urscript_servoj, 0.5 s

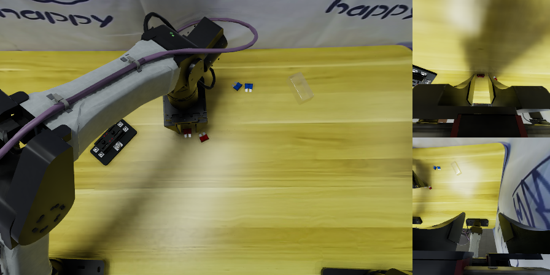R joints -10 86 110 -88 -6 -10, 274 -350 312, 44 2 -90, 2 -100 -1, 87. L joints -35 129 97 -58 0 -41, 312 63 14, 0 0 -100, 10 -100 0, 33. Camera 143 11 629, 23 2 -97, 3 -100 -1
servoj([-0.1819, 1.5016, 1.9143, -1.5345, -0.0986, -0.1724]) # right
rq_move(0) # right
servoj([-0.6121, 2.2468, 1.6911, -1.0166, -0.0001, -0.7095]) # left
rq_move(158) # left

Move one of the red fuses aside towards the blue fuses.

servoj([-0.6122, 2.2566, 1.6874, -1.0124, 0.0051, -0.7100]) # left
rq_move(240) # left
